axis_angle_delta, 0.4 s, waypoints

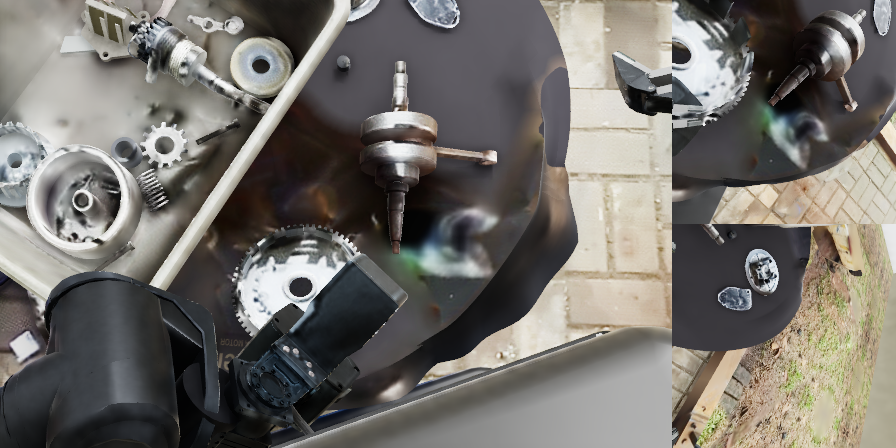R 360 -325 180, 79 21 -57, 27 -96 1, 107. L 214 0 69, 27 -46 -85, -89 -45 -4, 5. Camera 157 22 797, 20 -7 -98, -31 -95 0

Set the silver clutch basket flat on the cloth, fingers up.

left position: -0.4 0.2 -2.3; rotation: 0.59 0.81 -0.04 0.9; gripper: 0.0
